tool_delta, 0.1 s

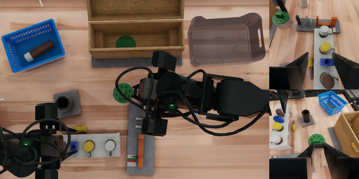R 4 702 68, -72 69 11, 15 0 99, 16. L -158 740 -52, 68 73 2, 3 0 -100, 45. Camera 858, 0 99 11, 100 0 0

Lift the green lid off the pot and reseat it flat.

R500500500500500500484 L517479508500500503501
